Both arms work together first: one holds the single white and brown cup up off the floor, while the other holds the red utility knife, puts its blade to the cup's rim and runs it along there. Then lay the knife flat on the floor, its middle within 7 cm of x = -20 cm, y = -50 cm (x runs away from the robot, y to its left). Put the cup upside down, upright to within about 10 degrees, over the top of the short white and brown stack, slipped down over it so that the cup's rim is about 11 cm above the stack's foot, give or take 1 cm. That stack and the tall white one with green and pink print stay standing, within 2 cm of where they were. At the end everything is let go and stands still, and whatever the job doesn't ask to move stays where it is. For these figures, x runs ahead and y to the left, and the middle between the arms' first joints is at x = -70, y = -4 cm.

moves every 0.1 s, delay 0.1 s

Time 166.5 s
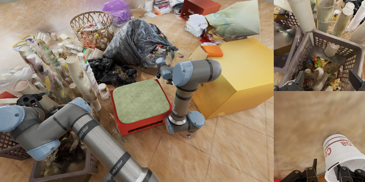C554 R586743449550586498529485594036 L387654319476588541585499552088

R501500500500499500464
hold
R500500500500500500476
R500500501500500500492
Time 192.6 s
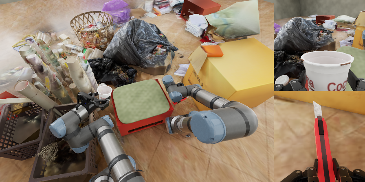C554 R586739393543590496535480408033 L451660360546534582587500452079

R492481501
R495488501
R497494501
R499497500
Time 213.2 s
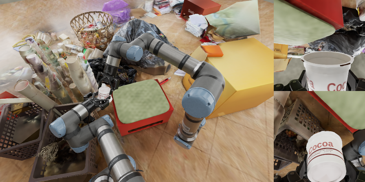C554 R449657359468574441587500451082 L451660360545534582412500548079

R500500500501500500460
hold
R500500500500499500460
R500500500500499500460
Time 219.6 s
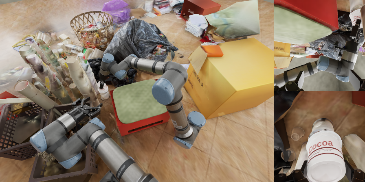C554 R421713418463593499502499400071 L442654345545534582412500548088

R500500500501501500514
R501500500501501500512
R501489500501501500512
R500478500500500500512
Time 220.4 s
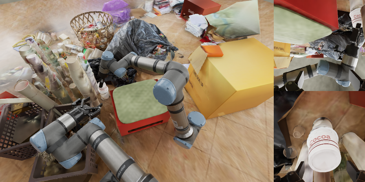C554 R421708418464593499502500400083 L442654345545534582412500548088

R538417503
R541419503
R538430503
R533439502
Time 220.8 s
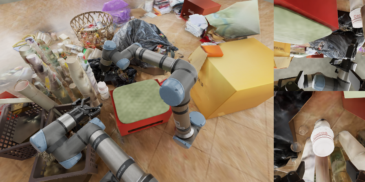C554 R429687419464593499502500400082 L442654345545534582412500548088

R526452502
R520463501
R513475501
R508484501
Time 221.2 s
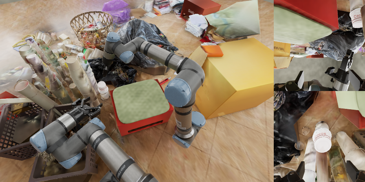C554 R436675419464593499502500400082 L442654345545534582412500548088

R505490501
R503494501
R501496501
R500497501
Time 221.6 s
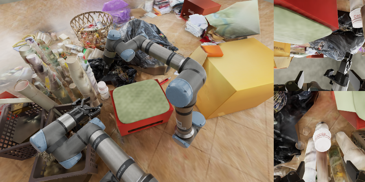C554 R437673419463593499502500400082 L442654345545534582412500548088

hold
hold
hold
hold
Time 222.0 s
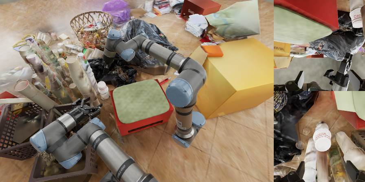C554 R437672420463593499502500400082 L442654345545534582412500548088

hold
hold
hold
hold
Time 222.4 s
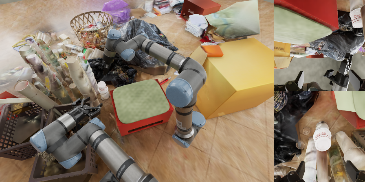C554 R437672420463593499502500400082 L442654345545534582412500548088

hold
hold
hold
hold
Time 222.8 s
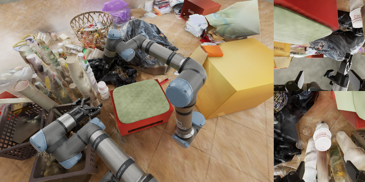C554 R437672420463593499502500400082 L442654345545534582412500548088

hold
hold
hold
hold
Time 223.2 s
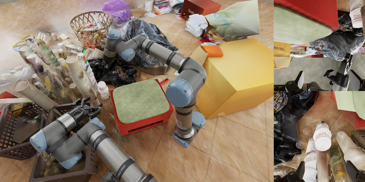C554 R437672420463593499502500400082 L442654345545534582412500548088

done
